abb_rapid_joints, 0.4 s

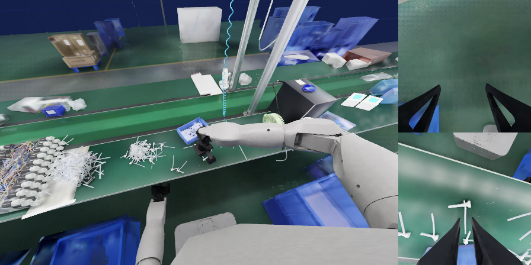R joints -63 -36 93 98 38 39 69, 498 -42 31, 0 1 -100, -30 96 1, 22. L joints -8 7 -2 -61 -3 13 -1, 461 294 -320, 64 8 -76, -7 -98 -17, 89. Torso joints -309. Base. Head -12 53. Camera 169 47 710, 59 -12 -80, -20 -98 0
T_ROB_R: MoveAbsJ [-63.2,-35.6,93.2,97.5,38.5,39.3,69.3], vmax, fine, tool0;
T_ROB_R: g_MoveTo 21.8;
T_ROB_L: MoveAbsJ [-8.1,6.7,-1.9,-61.1,-3.2,13.3,-1.1], vmax, fine, tool0;
T_ROB_L: g_MoveTo 89.1;
Set_torso [-308.9];
Set_base [0.0,0.0,0.0];
Set_head [-11.8,52.9];

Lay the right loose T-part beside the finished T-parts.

T_ROB_R: MoveAbsJ [-60.9,-35.6,91.9,96.0,40.9,39.6,68.2], vmax, fine, tool0;
T_ROB_R: g_MoveTo 23.6;
T_ROB_L: g_MoveTo 88.9;
